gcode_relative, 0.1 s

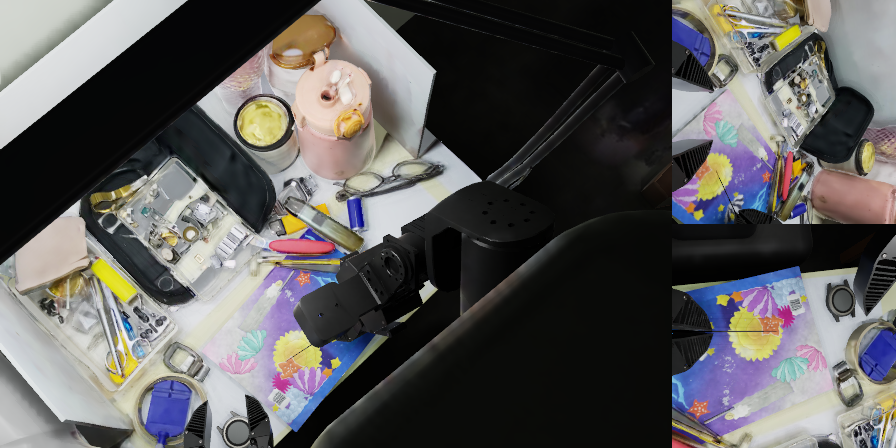R 220 -50 52, 7 42 -91, 99 -17 0, 2. L 230 111 95, 65 -44 -62, -56 -83 0, 41. Camera 144 26 1007, 17 -16 -97, -68 -74 0

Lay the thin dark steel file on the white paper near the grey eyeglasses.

T1 G91 G1 X0.8 Y-9.3 Z0.8 A-0.1 B0.1 C-4.1 S0.0
T2 G91 G1 X0.0 Y0.0 Z0.0 A0.0 B0.0 C0.0 S42.0
